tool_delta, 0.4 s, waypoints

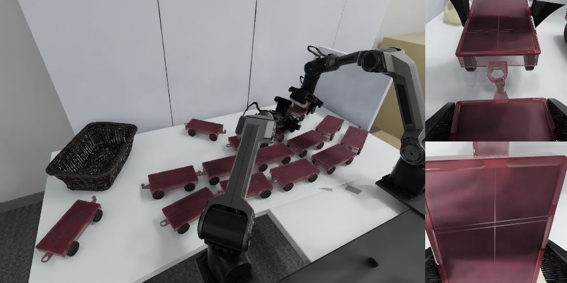R 416 510 978, 5 96 27, -67 -17 72, 74. L 333 526 891, 61 43 66, 73 2 -69, 75. Camera 569, 0 58 81, 100 0 0

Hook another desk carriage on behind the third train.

R500497505501501500488 L500500500500500500487
